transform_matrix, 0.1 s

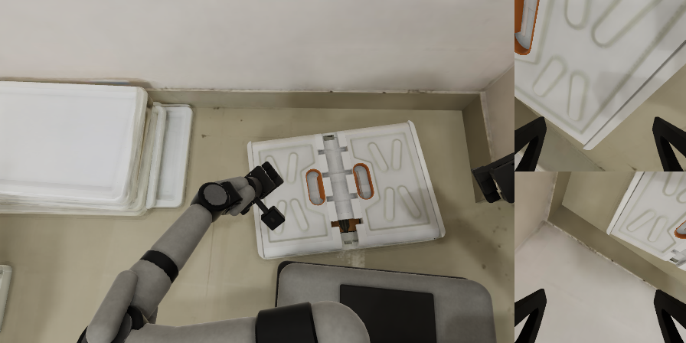R 402 -164 376, 53 -3 -85, -46 82 -33, 89. L 378 298 155, 29 -22 -93, -60 72 -35, 89. Camera 161 228 969, 30 10 -95, 9 -99 -8
right matrix: -0.708 -0.464 0.533 0.402 -0.565 0.824 -0.034 -0.164 -0.423 -0.325 -0.846 0.376; gripper: 0.089
left matrix: -0.745 -0.599 0.292 0.378 -0.662 0.718 -0.217 0.298 -0.080 -0.355 -0.932 0.155; gripper: 0.089

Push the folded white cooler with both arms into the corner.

right gripper: 0.090
left matrix: -0.705 -0.599 0.381 0.383 -0.690 0.704 -0.171 0.333 -0.166 -0.383 -0.909 0.145
